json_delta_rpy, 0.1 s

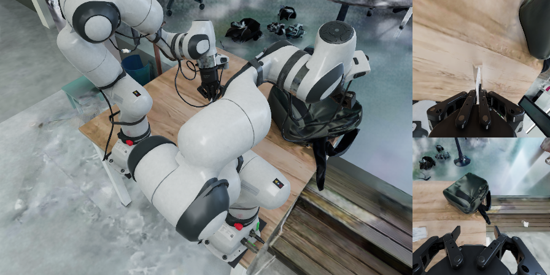R 350 -334 395, 48 -3 -88, -1 -100 3, 89. L 310 104 159, -13 -30 -94, 35 -90 24, 4. Camera -417 -476 1004, 50 43 -76, 65 -76 -1

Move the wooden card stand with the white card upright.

{"left": {"position": {"x": 11.7, "y": 3.7, "z": -2.7}, "rotation": {"roll": 0.1, "pitch": 0.2, "yaw": -0.1}, "grip": 0.00}}
